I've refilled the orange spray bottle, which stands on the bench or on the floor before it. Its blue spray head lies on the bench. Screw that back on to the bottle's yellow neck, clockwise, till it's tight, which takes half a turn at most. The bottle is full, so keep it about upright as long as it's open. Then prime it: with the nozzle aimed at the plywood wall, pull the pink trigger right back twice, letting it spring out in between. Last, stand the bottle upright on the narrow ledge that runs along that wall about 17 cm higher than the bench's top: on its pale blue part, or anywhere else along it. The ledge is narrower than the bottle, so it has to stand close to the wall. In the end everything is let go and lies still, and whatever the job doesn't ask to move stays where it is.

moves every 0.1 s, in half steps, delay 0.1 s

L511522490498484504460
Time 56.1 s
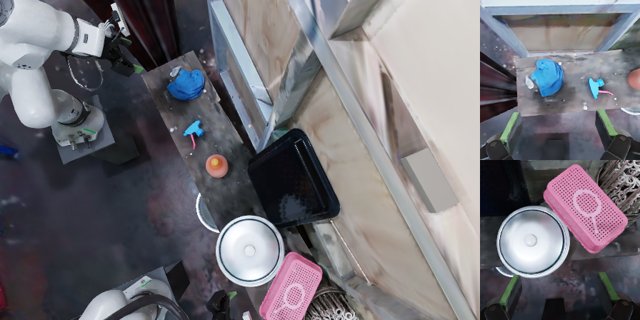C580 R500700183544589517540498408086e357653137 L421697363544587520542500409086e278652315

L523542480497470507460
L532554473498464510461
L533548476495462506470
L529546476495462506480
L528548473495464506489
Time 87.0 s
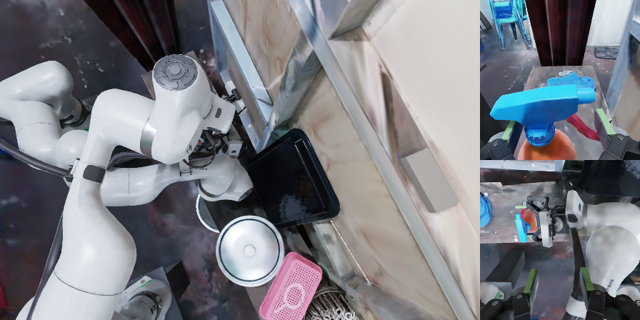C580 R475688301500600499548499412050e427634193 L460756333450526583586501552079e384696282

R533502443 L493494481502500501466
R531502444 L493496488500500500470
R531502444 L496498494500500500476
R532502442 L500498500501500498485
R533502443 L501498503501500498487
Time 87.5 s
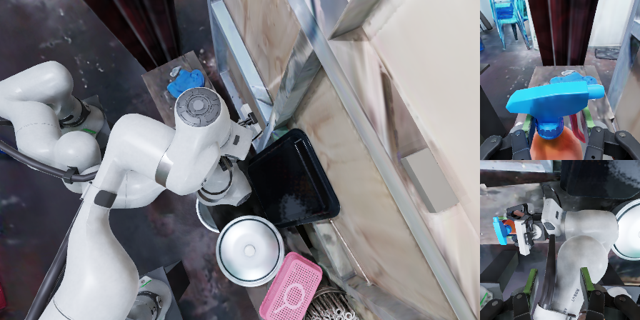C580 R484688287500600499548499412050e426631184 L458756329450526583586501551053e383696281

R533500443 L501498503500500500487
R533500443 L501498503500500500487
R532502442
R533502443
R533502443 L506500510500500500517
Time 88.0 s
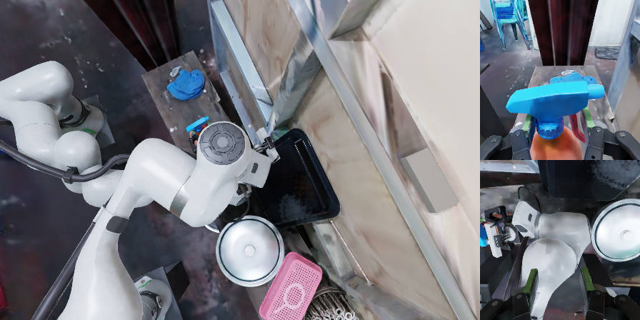C580 R494688271500600499548499412050e424628175 L459756329450526583586501552053e384696281

R533500443 L512502517500500500517
R532502442 L510502520502500501533
R533502443 L503506517500500500524
R533502445 L506506496496512498516
R533500445 L513500482493522497507
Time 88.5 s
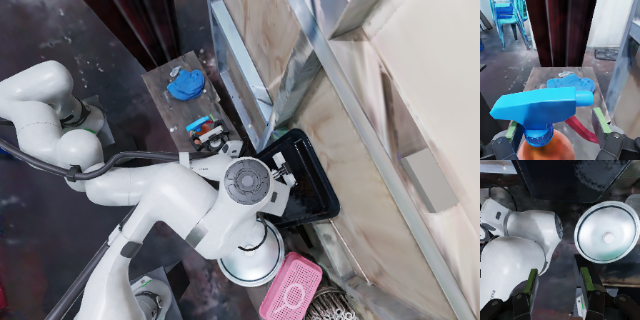C580 R502688258500600499548499412050e423627170 L461756333451527583586500551082e384696281

R531502444 L507494470489528495500
R530502446 L498498475486526493500e429456462
R517502468 L497502492489516495500e454474476
R513502473 L491502491488516497485
R513502473 L493506486486520496485
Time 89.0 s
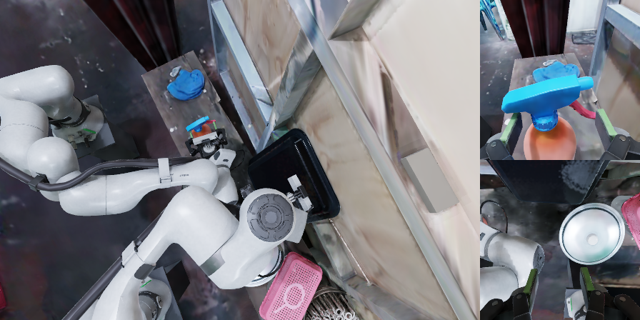C580 R510688247500600499548499412050e422627166 L462756328469537588594500533084e371687275

R514502471 L491504487488518497487
R511500476 L482500496492514498480
R509500482 L492508503494514499484
R510502478 L491506505492514498486
R505500485 L489498499495510497500
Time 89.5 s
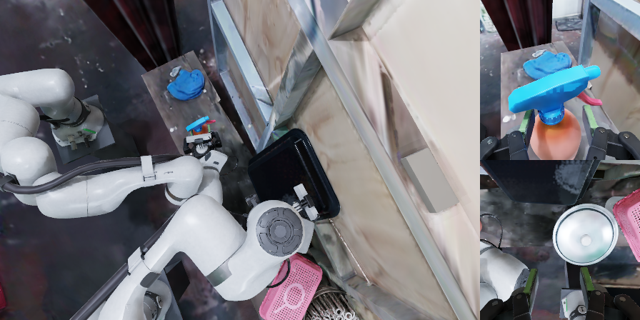C580 R513688242500600499548499412050e422627165 L460758326483545587598501519056e362680273

R503502488 L494500499498506499488
R504502486 L497504505500504500488
R508502484 L498506508500504500490
R505500485 L499504506
R502500490
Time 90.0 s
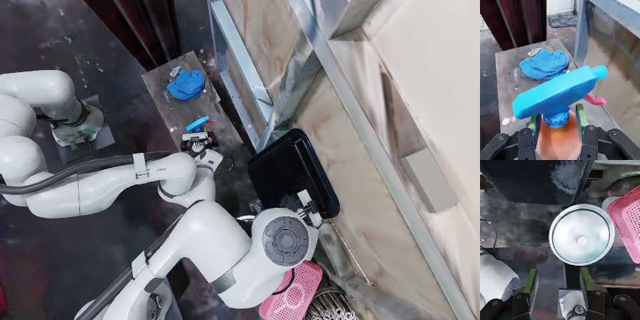C580 R515688239500600499548499412050e422627164 L459758327488547587599500514042e357676272

R499500493 L499500502500502500473
R497502496 L499500502500502500473
R497502496 L499500502500502500476
R497502496 L500500500500500500483
L502500501500500500484
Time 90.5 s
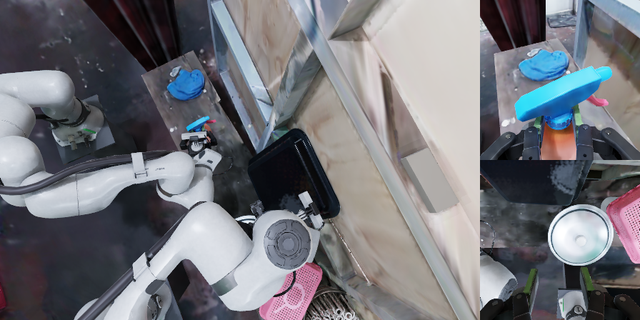C580 R516688238500600499548499412050e422627164 L458758327488547587599500513032e357676272

L502500501500500500484
hold
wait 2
L513458506500508500490
L523416513500514500490
L526388521500524500490
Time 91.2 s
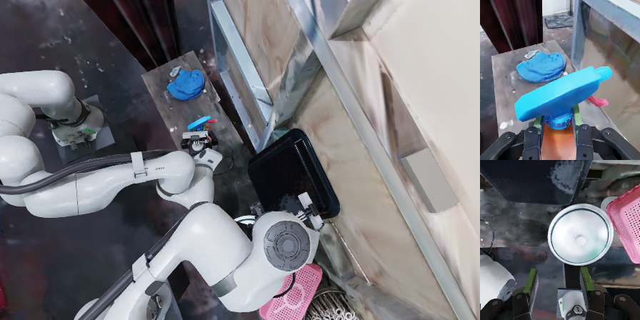C580 R515688238500600499548500412050e422627163 L461754328492547588600500510031e355674273

L523396522500532500490
L529408527503538499490e436458510
L531408532502536501490e442464510
L539408538500536500490
L547414542500536500490
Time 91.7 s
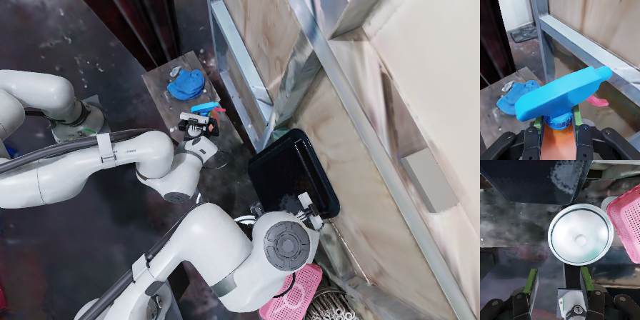C580 R515688238500600500548500412050e422627163 L470728334517547587598501480031e344662277

L553424547500536500490
L557432549501536498490
L559452543501532498490
L556466540500528500490
L552478531500522500490
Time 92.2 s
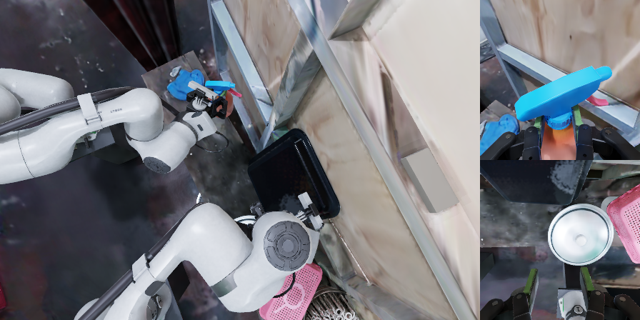C580 R515688238500600500548500412050e422627163 L484712346543547577587500451031e342652284

L556482531501526498490e531492514
L558486532500532500490e538492518
L543492522500524500490
L538496522500522500490
L545498512501528498490
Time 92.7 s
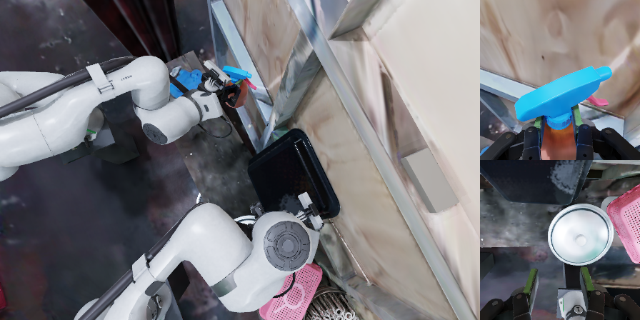C580 R515688238500600500548500412050e422627163 L497709353559548565574501433031e351649290

L536498513499522497490
L529502523500522500490
L529500505502526501490
L529500505499522497490
L525502518498512499490
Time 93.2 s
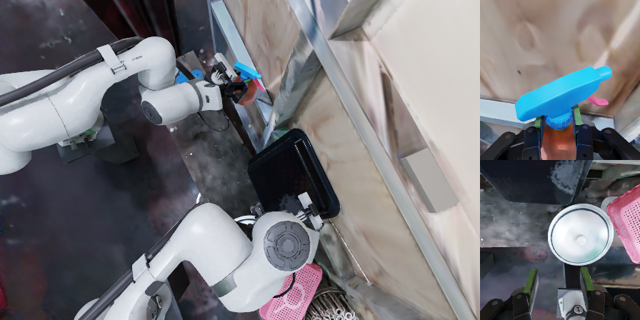C580 R515688238500600500548500412050e422627163 L506710356572547551557500418031e358648295

L523498502500510500490
L522498499500508500490
L514500507
L514498504
L514498502
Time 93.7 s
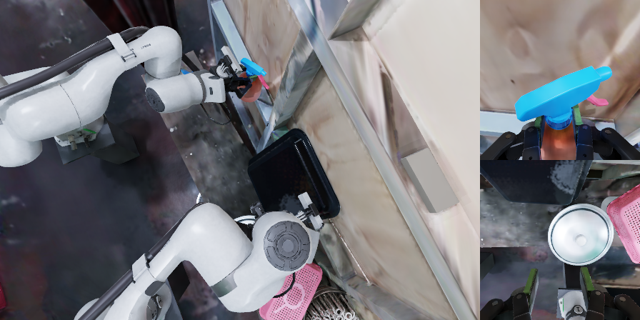C580 R515688238500600500548500412050e422627163 L510711359575547546552500415031e364647299

L516498503
L516500508
L512496503
L506496501
L501496498
